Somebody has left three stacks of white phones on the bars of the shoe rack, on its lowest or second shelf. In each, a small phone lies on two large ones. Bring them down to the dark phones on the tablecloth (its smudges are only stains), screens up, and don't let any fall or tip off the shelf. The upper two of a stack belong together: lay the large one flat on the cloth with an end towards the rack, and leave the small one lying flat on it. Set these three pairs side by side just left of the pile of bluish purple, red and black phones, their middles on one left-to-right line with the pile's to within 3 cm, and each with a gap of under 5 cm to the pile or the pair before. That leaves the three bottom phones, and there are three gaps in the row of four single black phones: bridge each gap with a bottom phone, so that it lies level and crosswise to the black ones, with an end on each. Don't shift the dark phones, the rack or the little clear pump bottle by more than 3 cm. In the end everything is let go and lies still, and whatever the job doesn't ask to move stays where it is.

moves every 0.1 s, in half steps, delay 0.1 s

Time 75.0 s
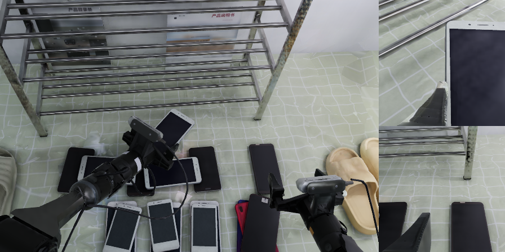C558 R568677330487538591599503513100 L498702361555544571578501438078

L568496480499532494490
L568500480497530494490
L574502479497534494490
L560502486497526494490
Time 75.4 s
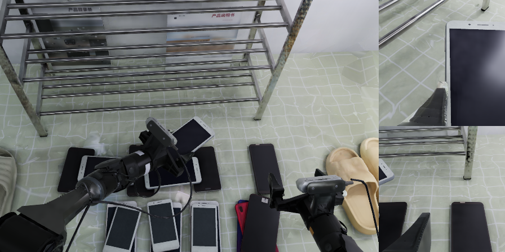C558 R568677330487538591599503513100 L509702358568543559565501424078

L568506480497530494490
L576508479496534496490
L562508484496526496490
L568512480494530495490
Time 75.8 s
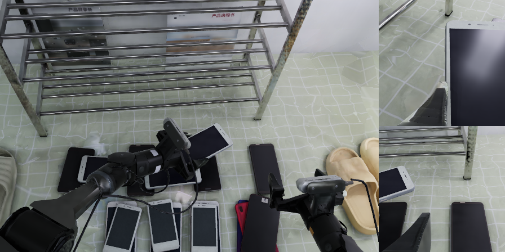C558 R568677330487538591599503513100 L519703355578543545550501413078

L574516481494532495490
L564514484494526495490
L564524480494526497490
L568532480494528497490
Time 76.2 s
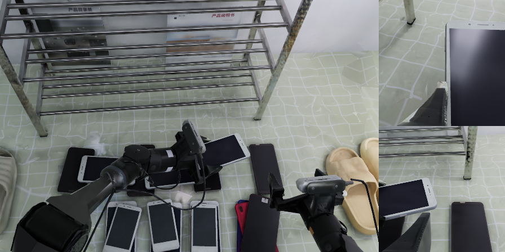C558 R568677330487538591599503513100 L529706352585543531534501406078

L564532484494526497490
L556546485494522497490
L547558488494516497490
L533558495494510497490
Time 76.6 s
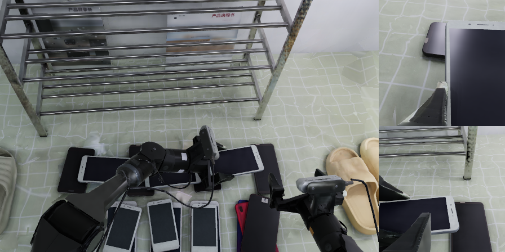C558 R568677330487538591599503513100 L538713349588544518520500402078

L518554500494504499490
L508540503
L505528507
L505514507
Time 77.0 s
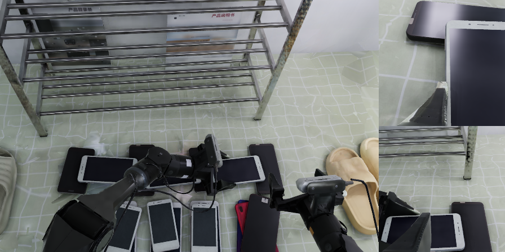C558 R568677330487538591599503513100 L540721348588545514517499401078

L503508506496496496490
L504506504496496496514
L504506504494496495513
L502498504494496495509
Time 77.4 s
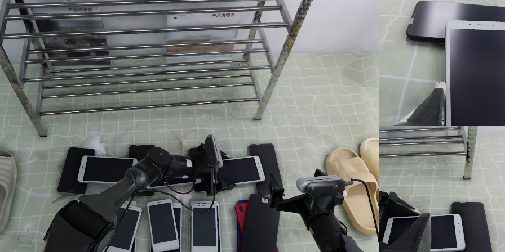C558 R568677330487538591599503513100 L540721349588545515516500401090

L500490502494496495500
L494470501496496496500
L488448501497498494500
L476430500497498490511
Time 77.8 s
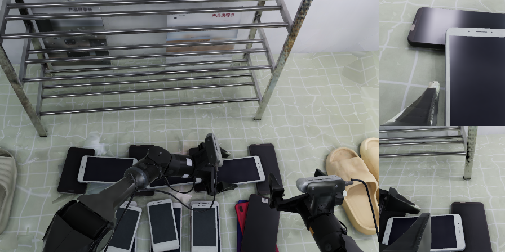C558 R568677330487538591599503513100 L541716348589543515516500401090

L466422497497498490511
L458426498497496488506
L456430500497496488500
L464448501497496490500
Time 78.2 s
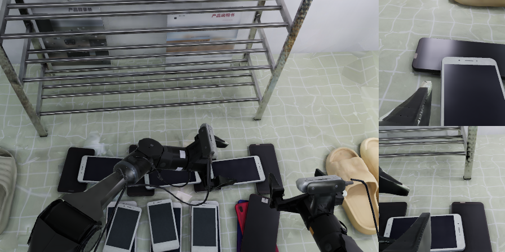C558 R568677330487538591599503513100 L536702347592537515516499401100

L472464501497496492500
L482486502497496494500
L490500503496498496500
L494506503
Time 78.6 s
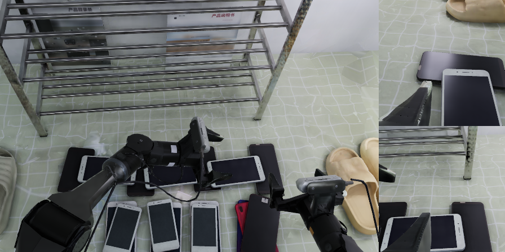C558 R568677330487538591599503513100 L533696347593534515516500401100

L493508505
L493508505494496499500
L495508506494496499500
L495508506
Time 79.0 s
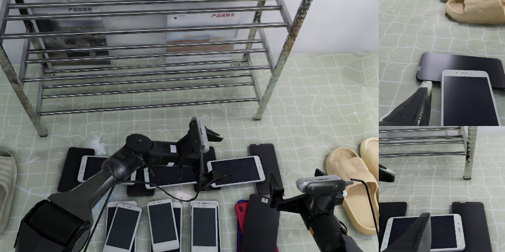C558 R568677330487538591599503513100 L533696347593534515516499401100

L496508504
L498508502
L500506502
L500504500
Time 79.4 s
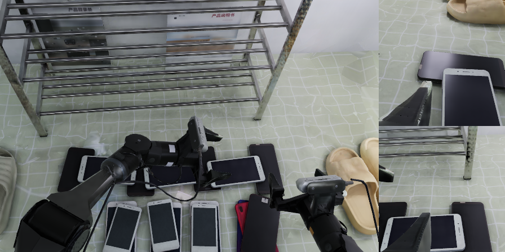C558 R568677330487538591599503513100 L532697347593533516517498402100

L500504502
L500504502
hold
hold
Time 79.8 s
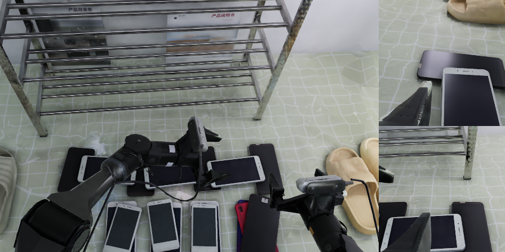C558 R568677330487538591599503513100 L532697347593534516517497402100

hold
hold
hold
hold
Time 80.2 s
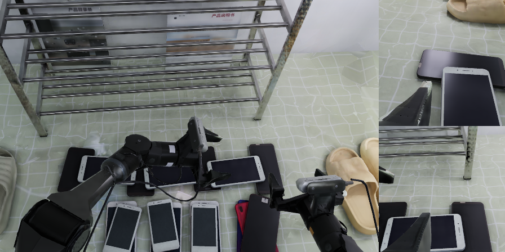C558 R568677330487538591599503513100 L532697347593534516518497402100

hold
hold
hold
hold
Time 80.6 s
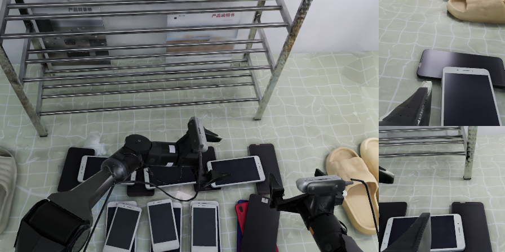C558 R568677330487538591599503513100 L532697347593534516518497402100

hold
hold
hold
hold
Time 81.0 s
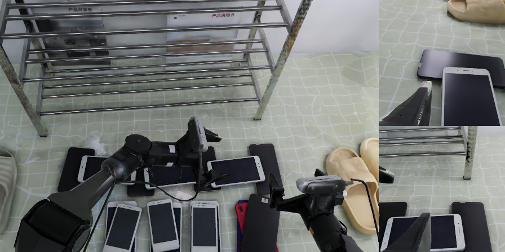C558 R568677330487538591599503513100 L532697348593534516518497402100

done
